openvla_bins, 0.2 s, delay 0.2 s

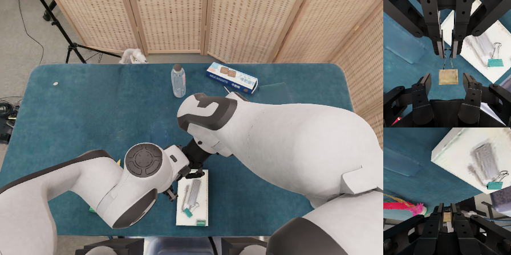R -47 153 760, -56 70 45, 65 71 -29, 11. L -90 182 741, 0 37 93, 65 71 -28, 50. Camera 873, 0 -37 -93

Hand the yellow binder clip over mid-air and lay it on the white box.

129 129 128 128 128 128 0 121 124 120 127 127 127 156
